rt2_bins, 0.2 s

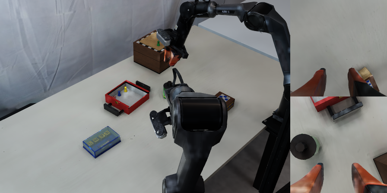R 453 -146 129, 15 29 -95, 94 -35 4, 31. L 179 87 111, 20 -39 -90, 84 -40 36, 26. Camera -301 715 870, 56 -54 -63, -70 -72 0

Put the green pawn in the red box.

0 139 117 133 136 124 114 173 128 128 128 128 128 128 187
